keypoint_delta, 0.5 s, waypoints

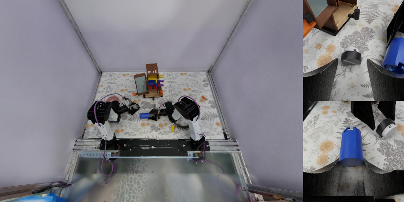R -38 939 412, -99 14 -4, -4 0 100, 46. L -150 917 491, 84 18 51, 52 -1 -85, 65. Camera 957, -2 86 51, 100 2 0

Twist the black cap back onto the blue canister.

R500500500498500546502500454 L507512508503497495498498503
